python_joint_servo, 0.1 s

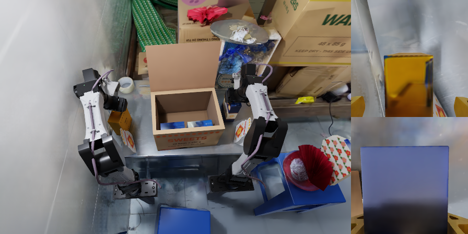R joints -10 96 82 -56 -3 -7, 379 -287 155, 36 0 -93, -4 -100 -1, 50. L joints 16 92 90 -70 11 28, 347 300 207, 36 -9 -93, -23 -97 1, 75. Camera -141 39 927, 49 -2 -87, -6 -100 -1
right.servo_j([-0.174, 1.668, 1.437, -0.981, -0.048, -0.124])
right.gripper.move(0.050)
left.servo_j([0.286, 1.605, 1.575, -1.216, 0.192, 0.488])
left.gripper.move(0.075)

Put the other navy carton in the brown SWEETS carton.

right.servo_j([-0.172, 1.673, 1.486, -1.011, -0.046, -0.123])
right.gripper.move(0.045)
left.gripper.move(0.076)
